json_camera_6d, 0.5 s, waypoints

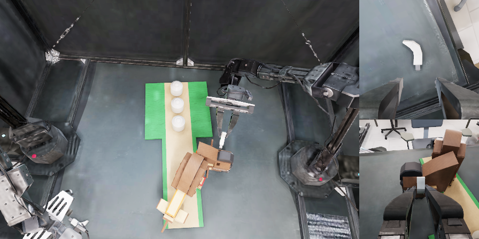R 139 47 767, -19 98 -8, -98 -19 8, 12. L -350 305 727, -1 44 90, -51 77 -38, 42. Camera 867, 1 -44 -90
{"right": {"position": [0.139, 0.047, 0.767], "rotation": [-0.064, -0.095, -0.993, -0.979, -0.187, 0.081], "gripper": 0.012}, "left": {"position": [-0.350, 0.305, 0.727], "rotation": [0.858, 0.464, -0.220, -0.513, 0.770, -0.379], "gripper": 0.042}}

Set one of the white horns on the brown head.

{"right": {"position": [0.139, 0.054, 0.771], "rotation": [-0.049, -0.092, -0.995, -0.981, -0.184, 0.065], "gripper": 0.000}, "left": {"position": [-0.350, 0.305, 0.727], "rotation": [0.857, 0.467, -0.220, -0.516, 0.769, -0.378], "gripper": 0.042}}
